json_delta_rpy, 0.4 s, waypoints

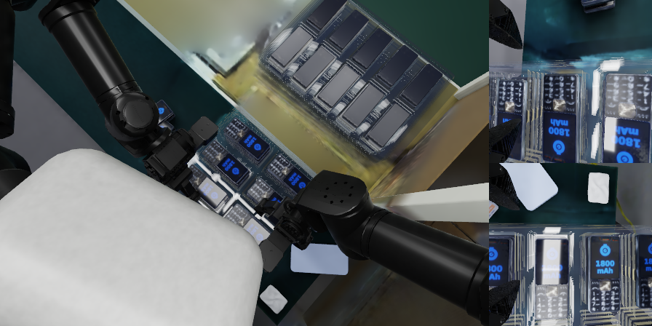R 216 -114 98, -22 -2 -97, -5 100 -1, 92. L 112 149 96, -21 0 -98, 5 -100 -1, 92. Camera 183 -34 891, 13 12 -99, 69 -73 0

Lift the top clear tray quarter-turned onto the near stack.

{"right": {"position": {"x": 1.3, "y": 1.6, "z": 6.2}, "rotation": {"roll": 0.2, "pitch": -0.2, "yaw": -0.1}}, "left": {"position": {"x": 2.4, "y": -1.1, "z": 7.0}, "rotation": {"roll": -0.2, "pitch": -0.3, "yaw": 0.0}}}
